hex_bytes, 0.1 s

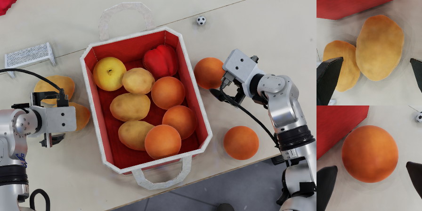R 148 868 353, -61 64 46, 55 -8 83, 81. L -219 860 252, 32 88 36, 6 36 -93, 80. Camera 927, 0 95 31, 100 0 0

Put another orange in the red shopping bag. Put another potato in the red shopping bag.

7FF8018808008008000007FF80085E7F97FA7FC005
